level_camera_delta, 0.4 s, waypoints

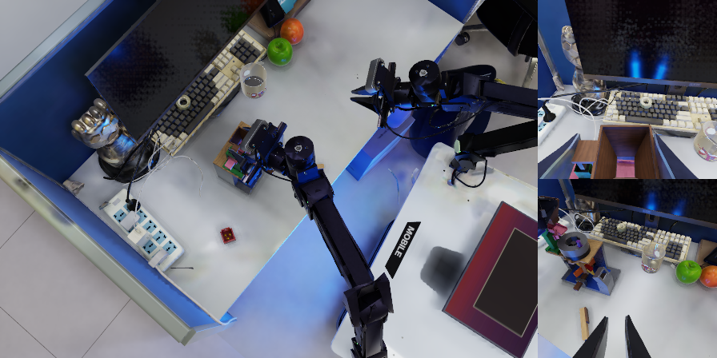R 211 1048 503, -86 47 20, 23 2 97, 14. L -70 1057 391, -82 26 50, 52 -1 85, 61. Camera 1332, 0 96 27, 100 0 0

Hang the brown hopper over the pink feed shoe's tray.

R500500500500500500499 L500526500495501498486
